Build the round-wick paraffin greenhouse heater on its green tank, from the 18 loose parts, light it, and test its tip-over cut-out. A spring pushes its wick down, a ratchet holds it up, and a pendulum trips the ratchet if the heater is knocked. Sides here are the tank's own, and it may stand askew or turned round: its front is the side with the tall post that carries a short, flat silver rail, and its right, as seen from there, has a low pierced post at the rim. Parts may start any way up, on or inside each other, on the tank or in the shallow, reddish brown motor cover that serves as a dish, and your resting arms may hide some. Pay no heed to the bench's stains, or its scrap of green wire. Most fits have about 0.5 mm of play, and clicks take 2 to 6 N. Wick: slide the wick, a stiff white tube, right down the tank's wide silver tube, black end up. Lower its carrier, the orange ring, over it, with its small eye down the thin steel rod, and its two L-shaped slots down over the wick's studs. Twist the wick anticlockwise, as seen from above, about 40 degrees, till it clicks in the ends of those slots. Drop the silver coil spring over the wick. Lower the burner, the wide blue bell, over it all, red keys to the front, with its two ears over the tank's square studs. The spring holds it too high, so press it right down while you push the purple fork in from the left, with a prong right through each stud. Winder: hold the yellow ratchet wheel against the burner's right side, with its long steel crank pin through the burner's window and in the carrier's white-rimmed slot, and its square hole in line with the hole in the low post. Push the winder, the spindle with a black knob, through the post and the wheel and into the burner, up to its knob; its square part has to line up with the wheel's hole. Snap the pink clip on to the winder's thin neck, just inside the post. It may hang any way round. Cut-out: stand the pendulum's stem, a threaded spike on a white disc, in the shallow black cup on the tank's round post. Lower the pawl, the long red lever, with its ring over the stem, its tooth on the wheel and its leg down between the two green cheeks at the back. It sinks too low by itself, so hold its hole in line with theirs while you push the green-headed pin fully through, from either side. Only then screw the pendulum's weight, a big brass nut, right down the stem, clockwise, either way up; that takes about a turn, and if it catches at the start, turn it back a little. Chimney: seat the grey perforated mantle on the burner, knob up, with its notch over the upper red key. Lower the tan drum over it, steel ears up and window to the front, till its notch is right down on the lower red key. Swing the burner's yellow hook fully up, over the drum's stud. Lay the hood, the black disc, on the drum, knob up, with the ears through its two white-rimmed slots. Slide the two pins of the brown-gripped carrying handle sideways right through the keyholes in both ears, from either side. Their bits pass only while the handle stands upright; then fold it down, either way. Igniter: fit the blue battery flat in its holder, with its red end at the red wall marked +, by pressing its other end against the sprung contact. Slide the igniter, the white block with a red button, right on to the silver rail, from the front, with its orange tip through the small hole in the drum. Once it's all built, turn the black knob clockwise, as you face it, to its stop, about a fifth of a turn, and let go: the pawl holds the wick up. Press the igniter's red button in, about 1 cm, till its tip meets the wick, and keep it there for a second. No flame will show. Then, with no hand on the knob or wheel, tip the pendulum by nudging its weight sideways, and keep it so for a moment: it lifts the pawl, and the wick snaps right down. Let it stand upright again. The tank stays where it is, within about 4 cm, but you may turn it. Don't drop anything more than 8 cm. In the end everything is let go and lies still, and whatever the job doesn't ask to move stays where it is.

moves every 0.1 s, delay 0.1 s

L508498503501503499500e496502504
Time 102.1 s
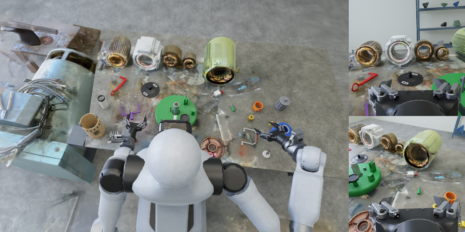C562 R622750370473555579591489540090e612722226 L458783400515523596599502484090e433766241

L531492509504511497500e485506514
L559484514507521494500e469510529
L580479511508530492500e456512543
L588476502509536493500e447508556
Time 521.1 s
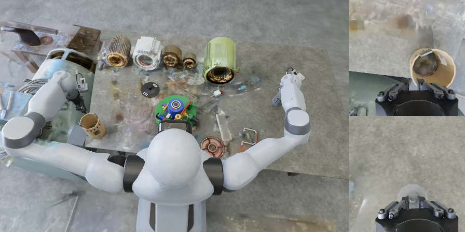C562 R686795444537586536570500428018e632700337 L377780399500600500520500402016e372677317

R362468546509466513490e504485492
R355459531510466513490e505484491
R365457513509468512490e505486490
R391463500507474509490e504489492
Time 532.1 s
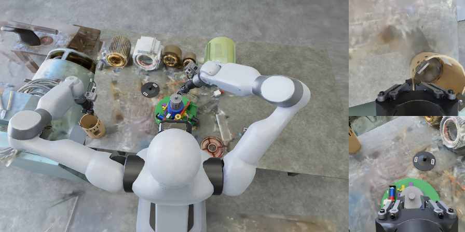C562 R514751423455585529546494589035e595639341 L383792400501600500482500402004e374677323

R504505508499502501500e500504504
R517517527499507503500e504515514
R540538551498515505500e510530526
R567561566498522506500e515544533
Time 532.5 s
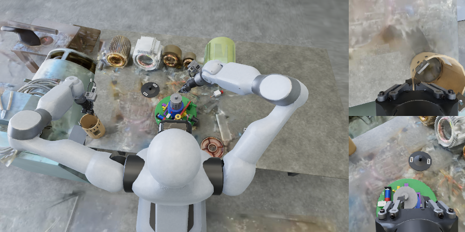C562 R521757433454583532555498584035e596645346 L383792400501600500482500402004e374677323

R593582568498525504500e518555535
R613596556498525499500e518561531
R623600539498524496500e517562525
R617591520499520494500e515556517
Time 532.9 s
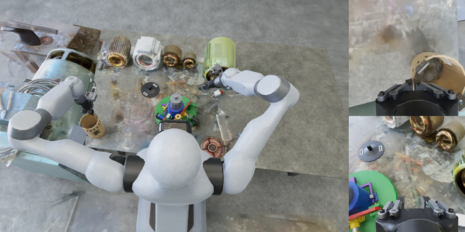C562 R565793455466583545580500560035e603666357 L383792400501600500482500402004e374677323

R599572506499515493500e512545510
R562543500499509494500e507528505
R525516501500503497500e503511502
R504503502
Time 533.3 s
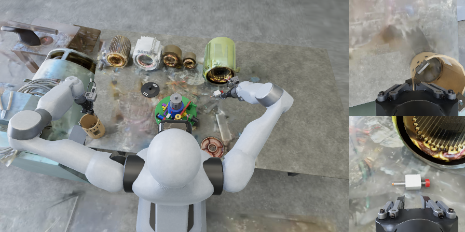C562 R592813456479585548587495548035e607679361 L383792400501600500482500402004e374677323

hold
hold
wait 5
L500483500
L500465500
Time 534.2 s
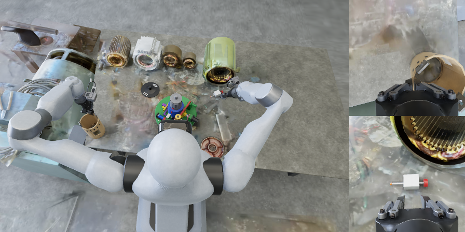C562 R593813456479585548587494548035e607680361 L383791400501600499482499402004e374677323

L501472504
L502490503
L501500498
hold
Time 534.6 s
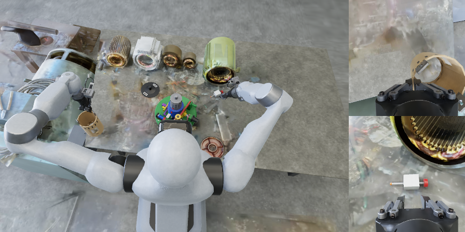C562 R593813456479585548587494548035e607680361 L383783400501600500482500402004e374676320

hold
hold
L508491509501502499497e503496504
L530468530504508497497e509487514
L563438555508516494497e518476527
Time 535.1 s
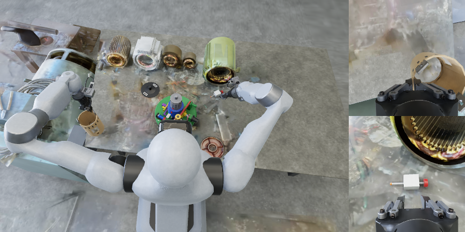C562 R593813456479585548587494548035e607680361 L386781402502600500480501402004e375674322

L598414568511523491497e528468537
L627403563511529488497e536466542
L581442534507519493497e524481526
L590444521506521493497e526482525
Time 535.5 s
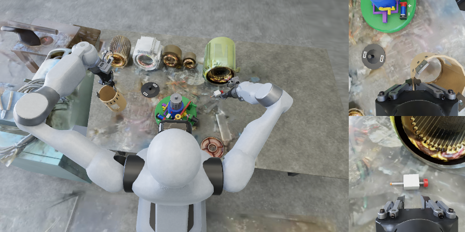C562 R593813456479585548587494548035e607680361 L425749425518598510451518415004e386663335

L624431509505530489497e537479533
L598443509506522492497e529483524
L578458496504518494497e524489518
L581461486502520493497e527491520
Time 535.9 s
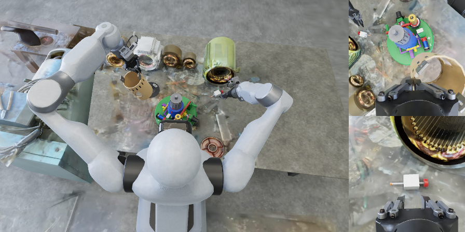C562 R593813456479585548587494548035e607680361 L464726428532594507428529437004e399655345

L578462486503518493497e525490516
L528485495501507497497e509497506
L502499501
hold
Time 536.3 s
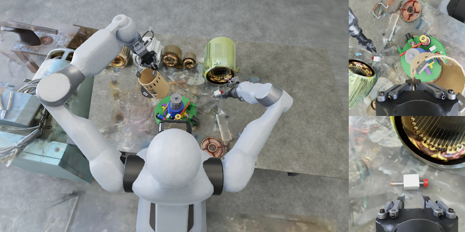C562 R593813456479585548587494548035e607680361 L483717425539592504420535451004e405653350

hold
hold
L505501501500501501497e506498504
L517506502500504506497e522493513
L533512503500508512497e544489524
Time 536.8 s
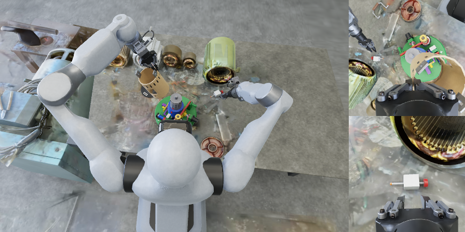C562 R593813456479585548587494548035e607680361 L484717425537593503419534452004e408652351

L547516503500511516497e563488530
L556519501500512517497e574491529
L559521497501513517497e577496525
L555521493501512515497e572501518
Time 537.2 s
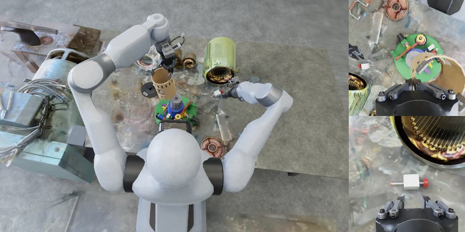C562 R593813456479585548587494548035e607680361 L507725425511599499406511468004e435649362

L546517492501510512497e559504511
L529510494501506507497e537504505
L511504499501502502497e514502502
L500500502
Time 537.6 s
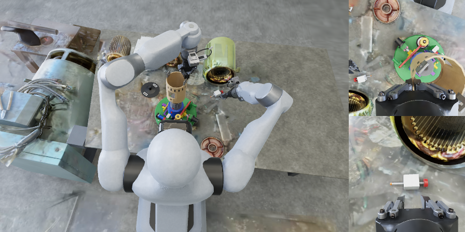C562 R593813456479585548587494548035e607680361 L520730422500600499403500478004e453649366

L499499502
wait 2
L500508500
L501516499
L500528497
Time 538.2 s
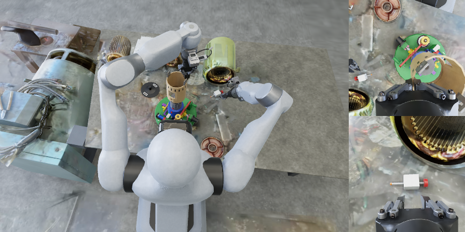C562 R593813456479585548587494548035e607680361 L520732423501600500403501477004e453650366

L499535498
L498536498
L499523498
L499518499
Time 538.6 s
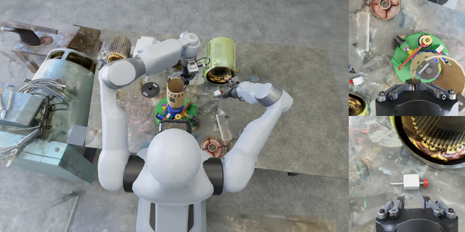C562 R593813456479585548587494548035e607680361 L520743422500600500403500477004e453653368

L500518500
L499519498
L499515499
L500511500
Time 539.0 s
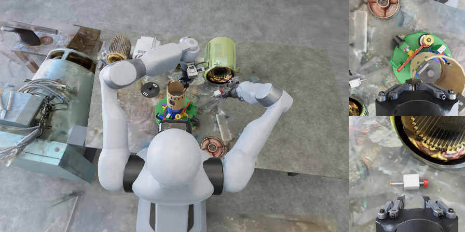C562 R593813456479585548587494548035e607680361 L520751422501600500403500477004e453656370

L500510499
L500509499e497510505
L500509499e496511506
L501508498
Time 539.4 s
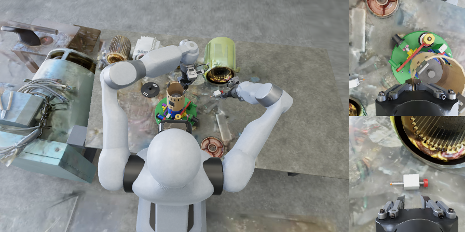C562 R593813456479585548587494548035e607680361 L520754423500600500403500477004e452658371

L501507499
L501504499
L500502499
hold
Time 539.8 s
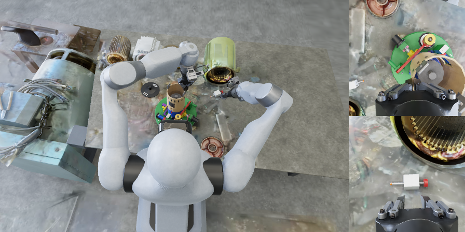C562 R593813456479585548587494548035e607680361 L520756422500600500403500477004e452659372

hold
hold
L500502501
L500503501499501500497
L500503500
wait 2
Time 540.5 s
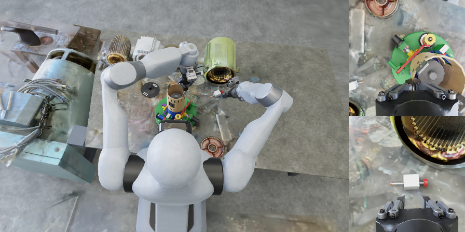C562 R593813456479585548587494548035e607680361 L520757423501600499402500478004e452660372

hold
L500503500
L500506500
L500506500
L500506500
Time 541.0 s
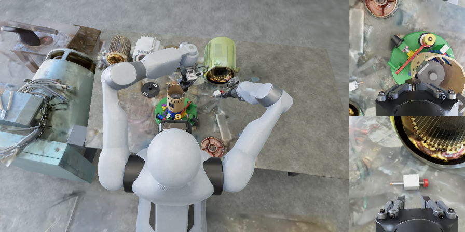C562 R593813456479585548587494548035e607680361 L520758423500600499402500478004e452661373

L500507500
L500507499e496509504
L500507499e496510504
L500507499
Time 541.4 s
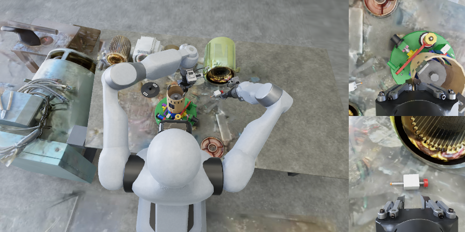C562 R593813456479585548587494548035e607680361 L520761423500600499402500478004e452663373

L500506500
L500504500
L500504499
L500500500
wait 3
L500501500500500500519
L500501500500500500519
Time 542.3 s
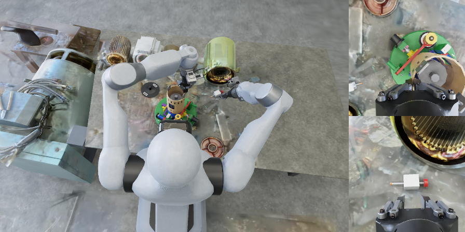C562 R593813456479585548587494548035e607680361 L520761423500600499402500478005e451664374

L500500500500500500514
hold
hold
hold
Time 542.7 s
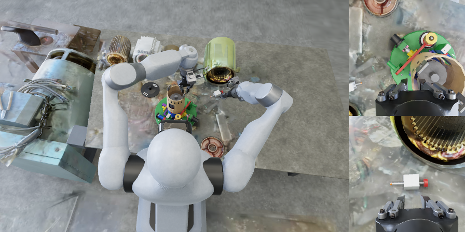C562 R593813456479585548587494548035e607680361 L520761423500600499402500478021e451663373

hold
L500481499
L500461500
L501468503
L501489503
hold
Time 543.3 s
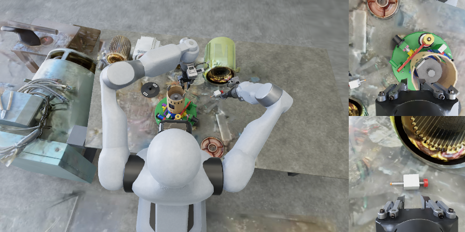C562 R593813456479585548587494548035e607680361 L520751423501600499402500478021e451659372

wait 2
L500478499500500500505
L500455499500500500505
L502441504
L502442504
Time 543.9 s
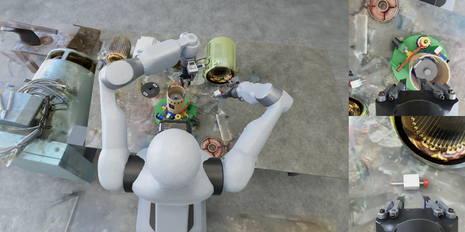C562 R593813456479585548587494548035e607680361 L520741422500600498402499478025e451656370

L502466503e507484490
L503488503e506490494
hold
hold
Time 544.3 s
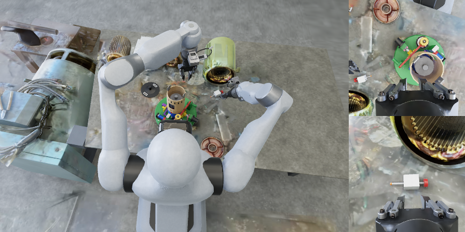C562 R593813456479585548587494548035e607680361 L520729423500600499402500478025e451652368

hold
L462516529501489503500e489510506
L380552572502468511500e467531516
L397546557501473509500e471527514
L413540534500479508500e477523509
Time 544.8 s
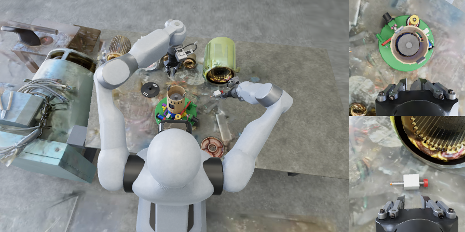C562 R593813456479585548587494548035e607680361 L488743441490600499413491451025e446657370

L461518515501490504500e492510504
L476512506499495502500
hold
hold
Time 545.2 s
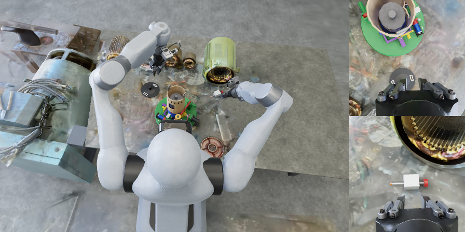C562 R593813456479585548587494548035e607680361 L479747445487599499418488444025e441662372

hold
L503517493497497495500e490508502
L510557478492489485500e469530507
L513595460486480476500e447554507
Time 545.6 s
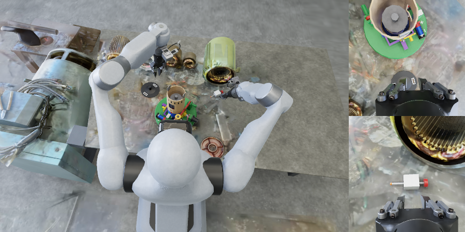C562 R593813456479585548587494548035e607680361 L482756442497600495422495438025e435668372

L513607446483475474500e438567501
L508590448485474479500e443562492
L505555463490483487500e463542491
L503521483495494495500e486517495
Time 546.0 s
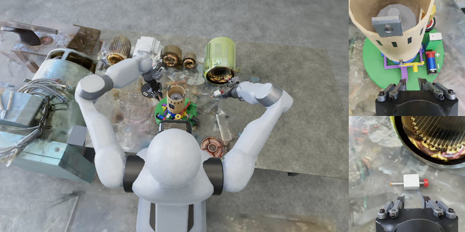C562 R593813456479585548587494548035e607680361 L484790425529594481445500417025e417687373

L505502497
L502499501
hold
hold
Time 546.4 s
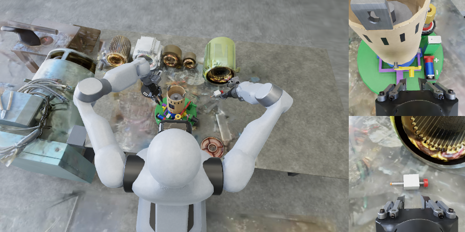C562 R593813456479585548587494548035e607680361 L485792423532593480447500415025e415691372

L503509498
L506519496
L508528493
L509530493
L505519495500500500484
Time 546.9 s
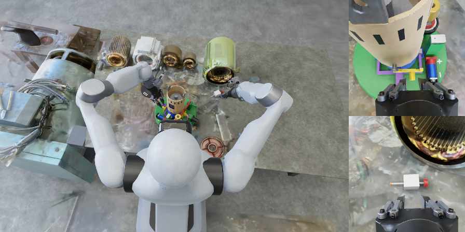C562 R593813456479585548587494548035e607680361 L488800421532593480447500415025e416694373

L501506498500500500484
L499500501501500500489
hold
hold
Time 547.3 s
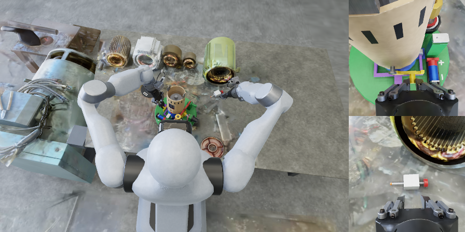C562 R593813456479585548587494548035e607680361 L489803420532592480447500415012e417696373

hold
L499496501
L498493501
L498491501
L498490501
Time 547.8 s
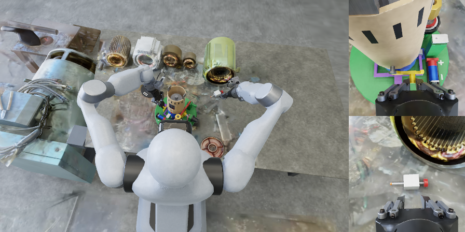C562 R593813456479585548587494548035e607680361 L489802420532593480447501415012e416695373

L499490502
L500490503
L501490503500499500506
L502490504
